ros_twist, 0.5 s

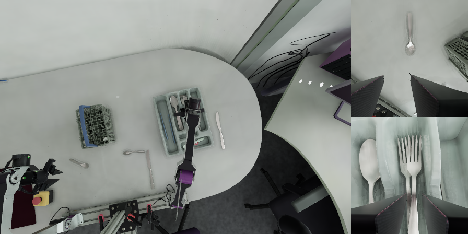R 484 -459 38, 35 -1 -94, -4 -100 0, 23. L 265 244 181, -17 -24 -96, 81 -59 1, 34. Camera 348 -358 1094, 10 -2 -99, -20 -98 0

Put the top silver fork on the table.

right_twist: {linear: {x: 0.002, y: 0.000, z: 0.018}, angular: {x: 0.00, y: 0.00, z: -0.01}}
right_gripper: {position: 0.000}
left_twist: {linear: {x: 0.000, y: 0.000, z: 0.000}, angular: {x: 0.00, y: 0.00, z: 0.00}}
left_gripper: {position: 0.034}
